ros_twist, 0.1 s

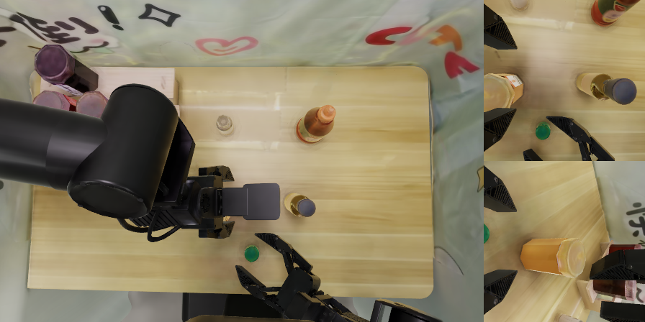R 13 13 72, 42 75 -51, 87 -50 -1, 75. L 124 55 157, -4 -21 -98, -100 -5 5, 76. Camera 161 4 785, 7 4 -100, 3 -100 -4

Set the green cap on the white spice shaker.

right_twist: {linear: {x: -0.055, y: -0.085, z: -0.021}, angular: {x: -0.39, y: 0.08, z: 0.65}}
right_gripper: {position: 0.067}
left_twist: {linear: {x: 0.276, y: 0.100, z: 0.137}, angular: {x: -0.46, y: -0.07, z: -0.12}}
left_gripper: {position: 0.068}
